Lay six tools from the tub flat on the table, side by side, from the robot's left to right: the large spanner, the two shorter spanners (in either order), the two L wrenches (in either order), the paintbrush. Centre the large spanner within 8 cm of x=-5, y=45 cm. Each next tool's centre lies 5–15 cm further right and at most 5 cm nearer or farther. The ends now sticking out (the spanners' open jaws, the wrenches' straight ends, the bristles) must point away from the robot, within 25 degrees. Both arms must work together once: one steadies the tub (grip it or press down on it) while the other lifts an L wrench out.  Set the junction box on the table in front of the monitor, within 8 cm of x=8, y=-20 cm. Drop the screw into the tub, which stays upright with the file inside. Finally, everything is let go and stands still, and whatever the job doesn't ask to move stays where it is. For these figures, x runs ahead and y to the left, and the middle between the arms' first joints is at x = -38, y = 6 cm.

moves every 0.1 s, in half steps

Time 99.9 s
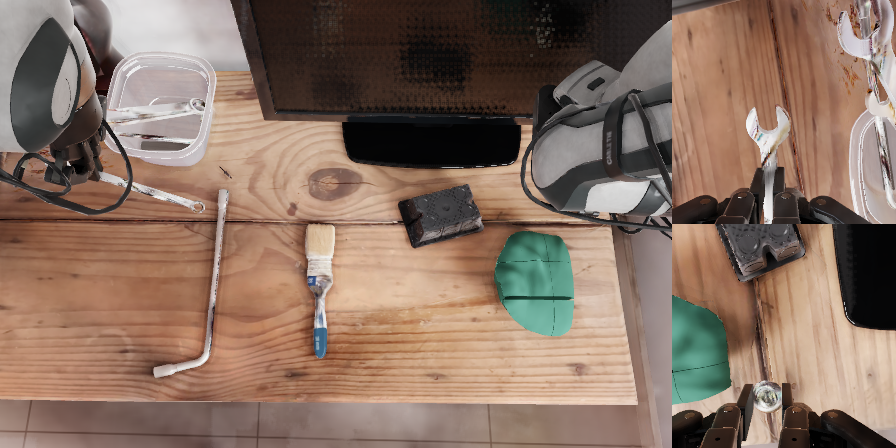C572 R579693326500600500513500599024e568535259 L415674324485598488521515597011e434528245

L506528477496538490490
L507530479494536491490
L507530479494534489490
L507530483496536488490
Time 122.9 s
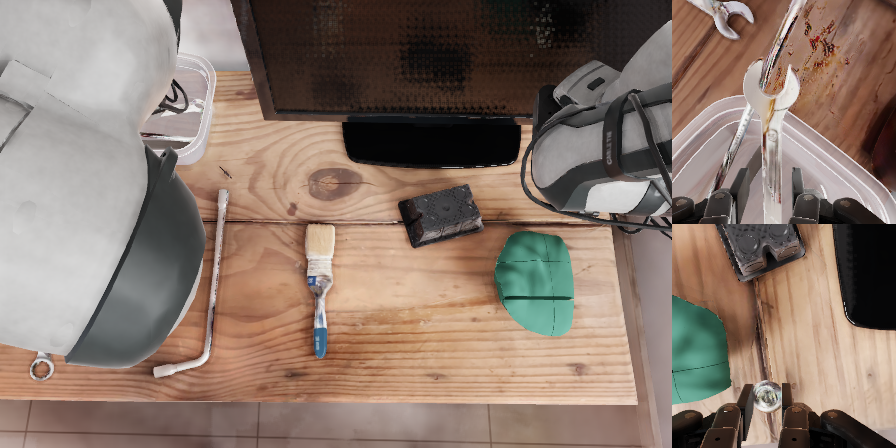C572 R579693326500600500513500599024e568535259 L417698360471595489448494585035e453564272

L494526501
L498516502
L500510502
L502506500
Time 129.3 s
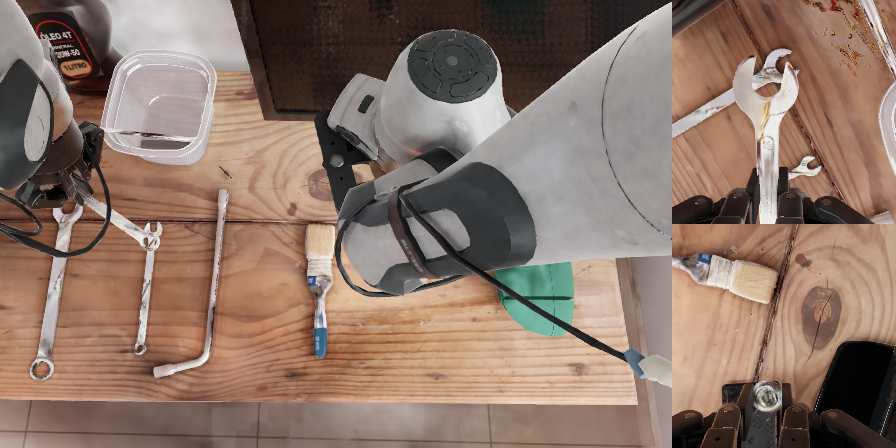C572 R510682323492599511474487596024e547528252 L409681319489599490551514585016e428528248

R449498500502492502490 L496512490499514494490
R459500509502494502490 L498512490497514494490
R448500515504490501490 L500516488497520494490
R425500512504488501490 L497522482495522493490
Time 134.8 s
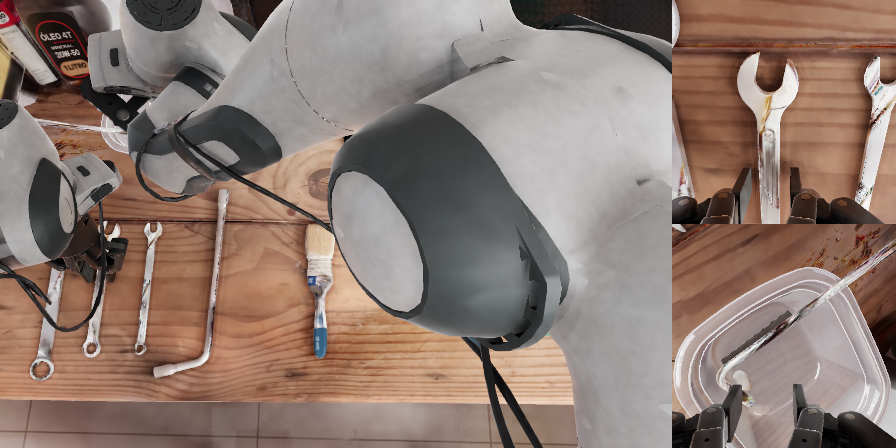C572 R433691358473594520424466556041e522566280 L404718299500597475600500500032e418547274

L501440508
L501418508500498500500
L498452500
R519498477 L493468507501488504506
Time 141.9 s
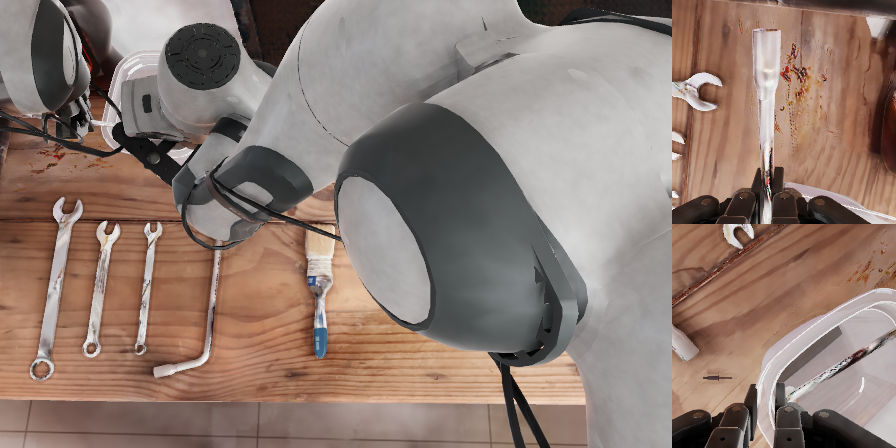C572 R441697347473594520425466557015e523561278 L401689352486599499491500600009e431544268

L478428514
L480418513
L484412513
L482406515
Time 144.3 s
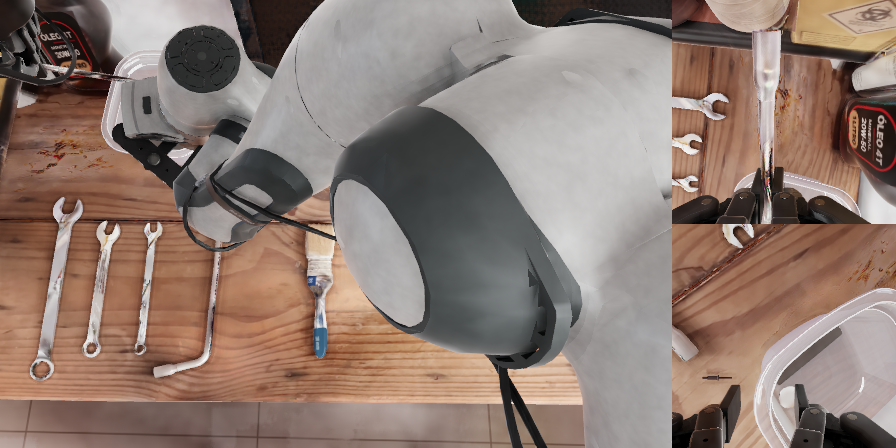C572 R441697347473594521425466556043e523561278 L397663356486599499490500600009e426534258

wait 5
R509472494
R520444487
R527426481
R520456485
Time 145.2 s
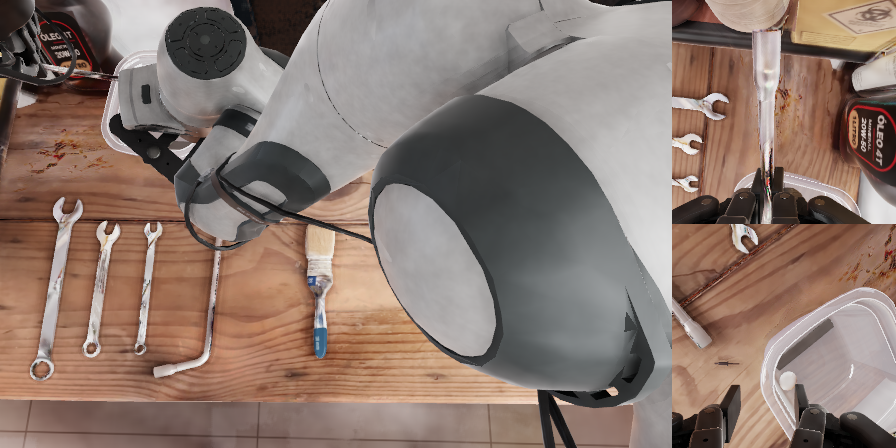C572 R445686345473594522425465556043e528552273 L397663356486599499490500600009e426533258

R527478481 L516504483499510496491
R544484473 L529508467499522492491
R558468468 L536510460500524490491
R561472466 L531508465502520489491
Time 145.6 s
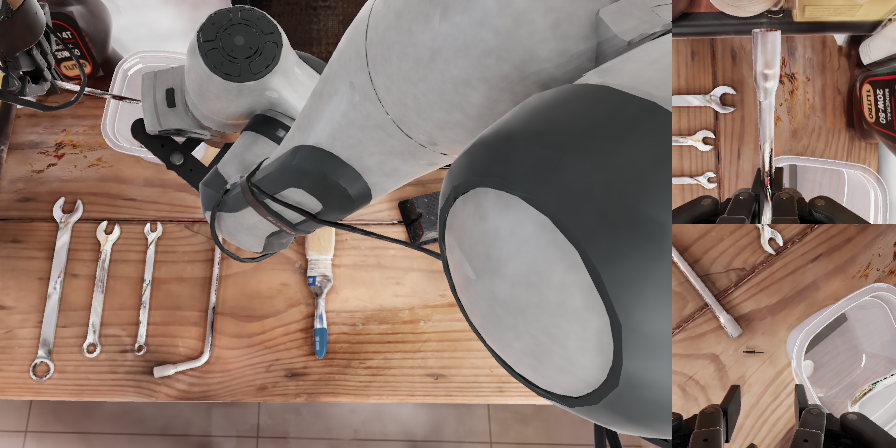C572 R455682340473594521425466557043e533545269 L402664351490600500505501600009e425531254

R557486466 L531510467503520491491
R559494466 L535510464501522492491
R541492479 L524506474501514494491
R541490477 L520504476501514492491
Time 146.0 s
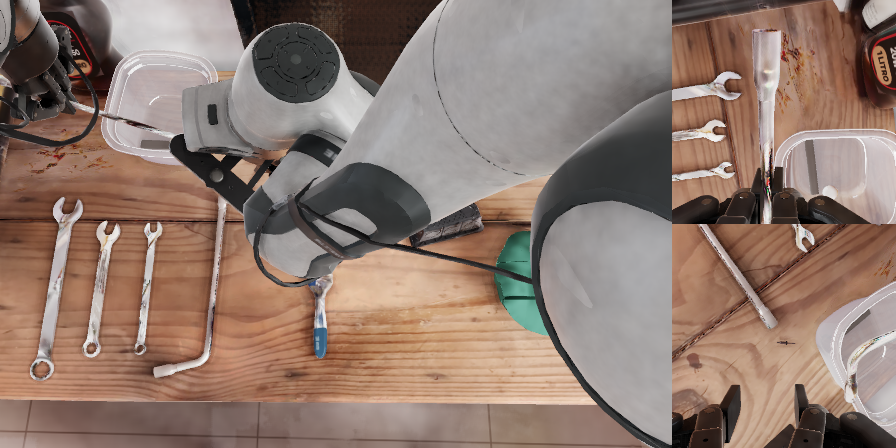C572 R465680334473594521425466557043e540539265 L407666345495600501518500598009e423528250

R548490472 L526506472501520492491
R568488467 L536510462500522490491
R543490479 L524506476501514494491
R538492482498502500500 L522506476501514492491
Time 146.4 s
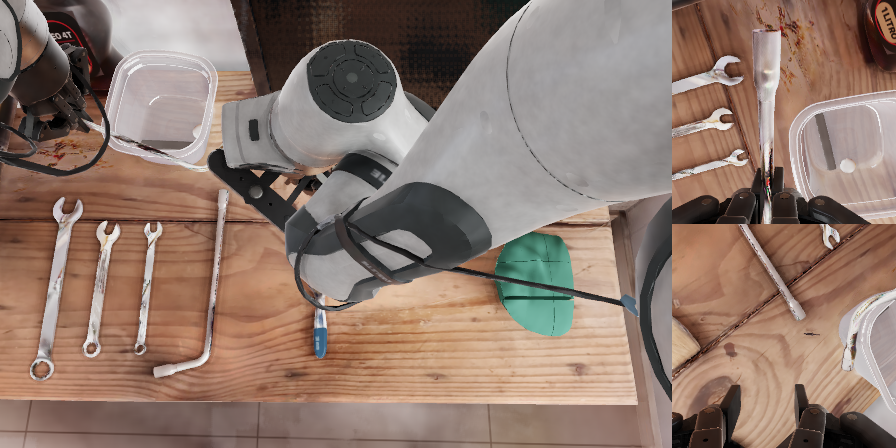C572 R476678329473594521425466557043e545534260 L412668339500600502531498595009e421526247

R545492478496504501500 L531508469501522492491
R563490476498504498500 L536510460502522489491
R561490478498506498540 L538510459502524489491
R555492477496508499540 L540512457500528488491
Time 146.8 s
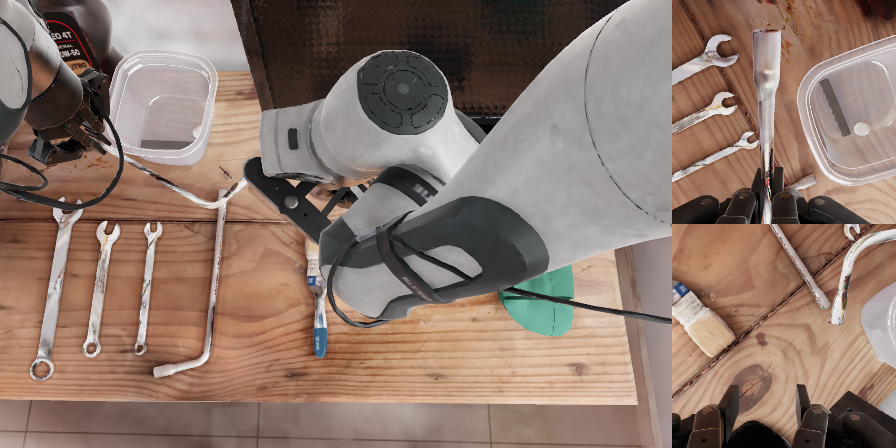C572 R487677325474595520427467560045e550531257 L418670333506600502546496589009e420525244

R544492485498506498540 L533510466501520492491
R551492490497508496534 L535514468502522489491
R549494488493512497524 L542518461502530488491
R563494492491516495515 L553526455500532486491
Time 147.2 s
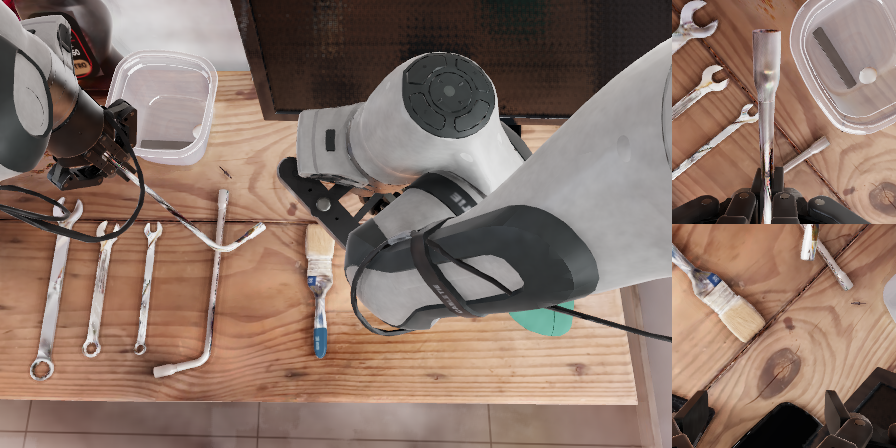C572 R500675322479596519433472568087e555528251 L428674323514599499564491576009e420524243

R561496498491518495505 L550528459502534488491
R551496500491520495500 L549534466502534486491
R551496500491520495500 L547538468502532486491
R557496499493518493500 L548542474500532488491
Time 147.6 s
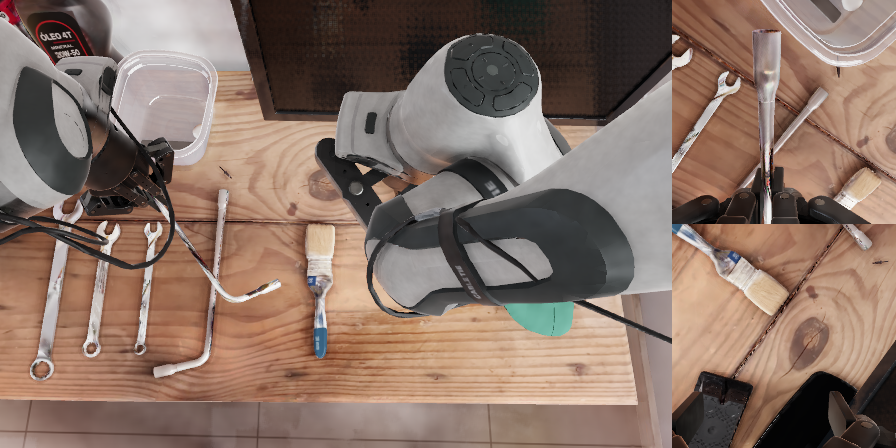C572 R512675322485598516443478579089e558525246 L438681316523597495581484557009e422526247

R554496497491518493500 L549544478502534488491
R552496498491520495500 L550548484502534486491
R553494500491520495500 L548550484500532486491
R531498501495510497500 L529530493501518492491
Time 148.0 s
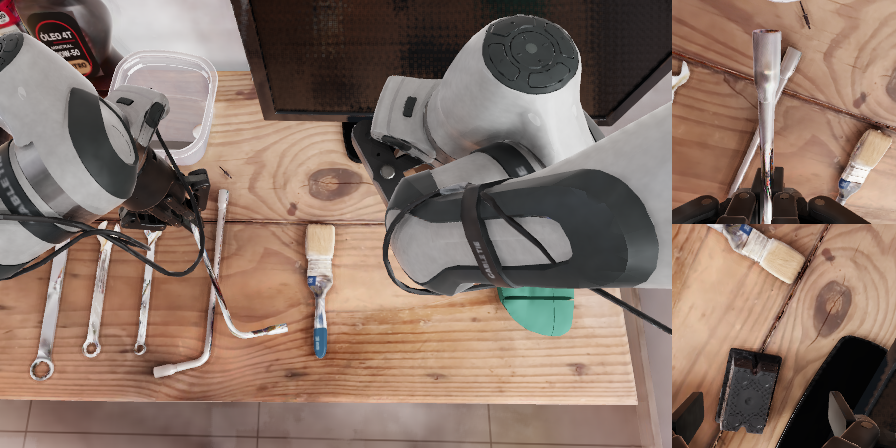C572 R523674322490599512454485588089e558524243 L448691312529595489590477536009e425531255

R528498499495510497500 L529530493501518492491
R538498500493516497500 L537538490502528488491
R539496502493512497500 L533536491498520490491
R533496503493510497500 L532538497501518492491
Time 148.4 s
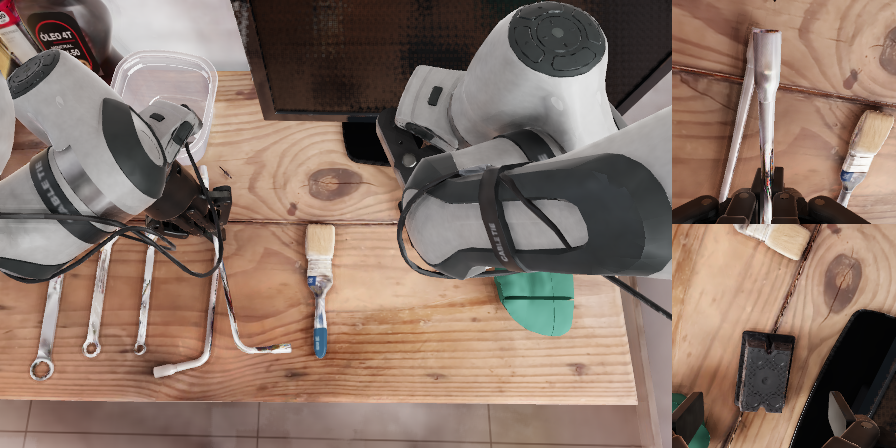C572 R531674321494599509463490592089e558523242 L454698310532593485593471521009e427537262

R538498500493516497500 L539536492502528489491
R535496500495510497500 L533534489499520492491
R529498501495508497500 L528534496499516492491
R528498499493512497500 L528526496501520492491
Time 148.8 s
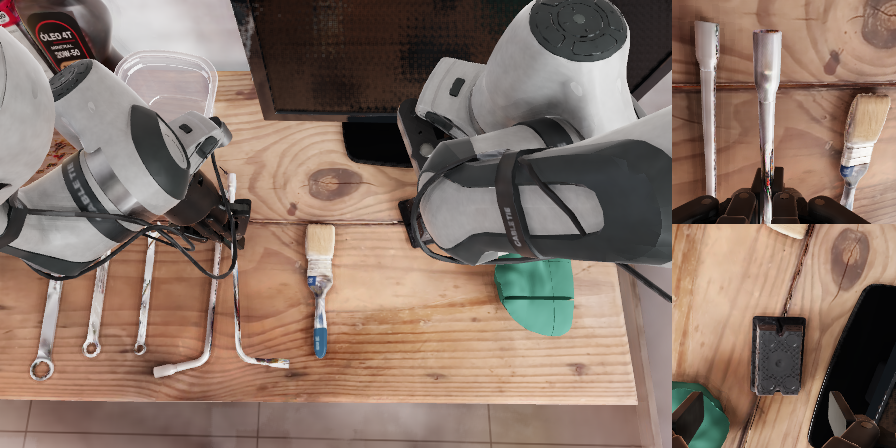C572 R538674321497600505471494596089e558523241 L460705309535591479594465505009e428542268

R537496502493512497500 L533532489499520492491
R518498501496506499500 L519522495499512496491
R514498500496506499500 L504516499
R518498501496508499500 L498516498
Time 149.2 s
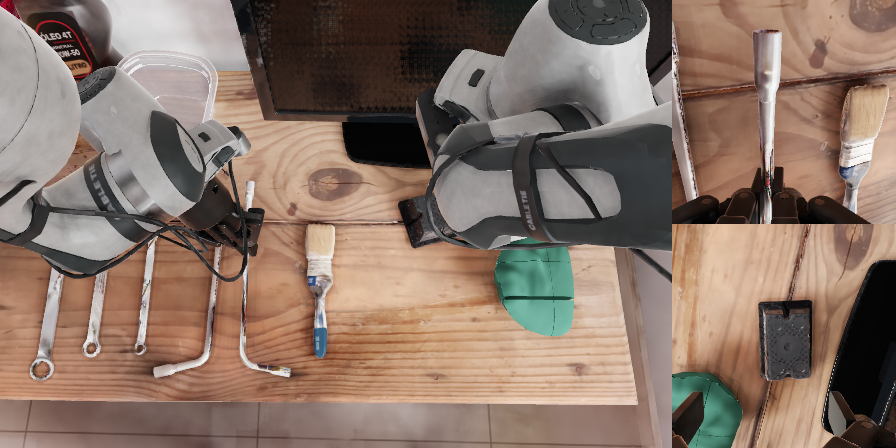C572 R542674321498600503477497597089e559523241 L464709308536590477593463499009e429546271

R525498502496508499500 L502522498
R518498501498506498500 L504518501
R512498500498504498500 L504512501
R510498500498504498500 L502510498
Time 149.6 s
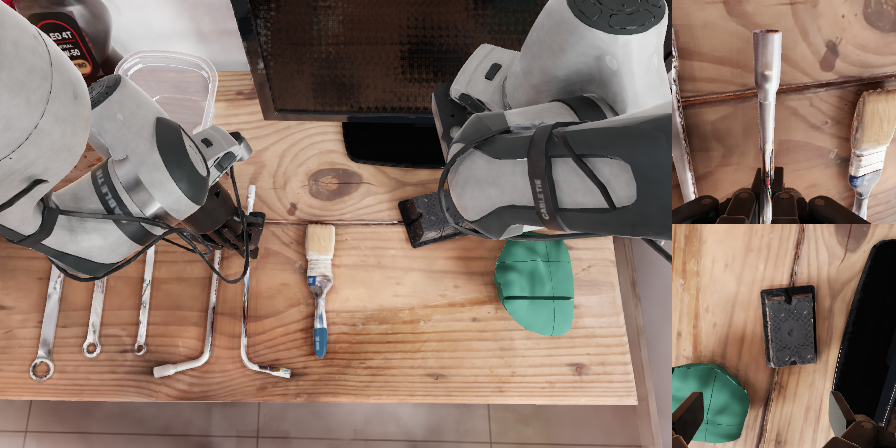C572 R547673321500600501482499598089e559523240 L463714308535590476593463499009e429549274

R506498501 L502512498
L504512499
L502512500
L502506498
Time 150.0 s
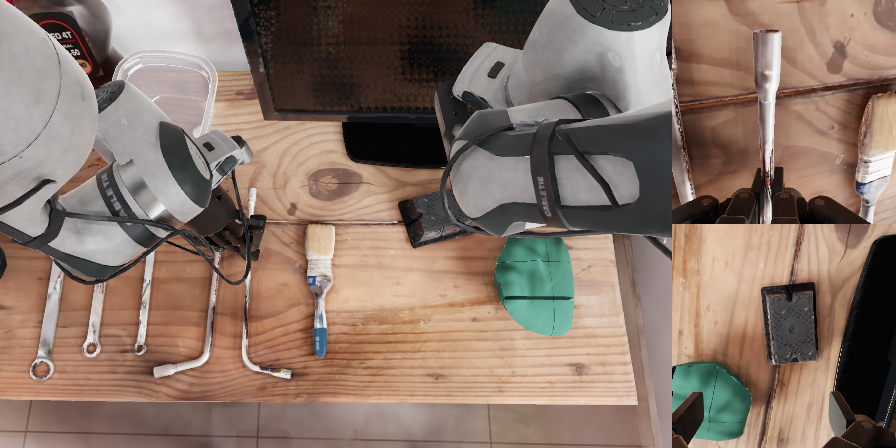C572 R548673321500600500483500599089e559523240 L463716308536590476593463499009e429551276

hold
L502500498502500500518
L502500498502500500518
L502500498500500500517
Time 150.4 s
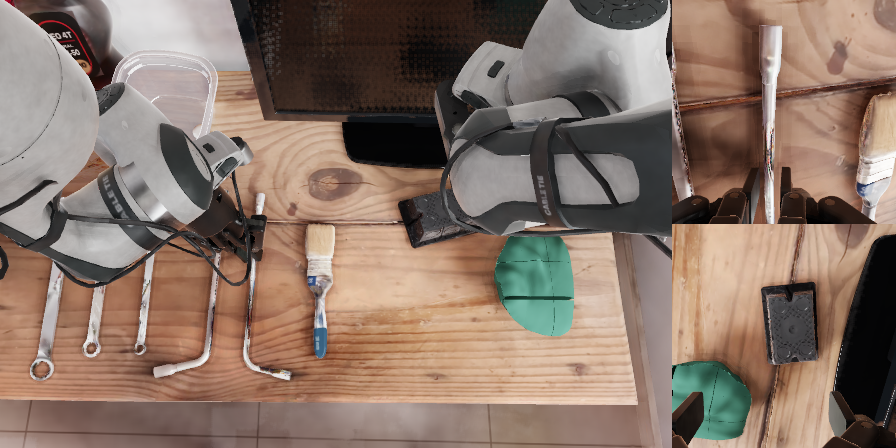C572 R548673321500600500483500599089e559523240 L464716308536591477593463498023e429552276

L502498498500500498507
hold
Le510498496
Le512500496
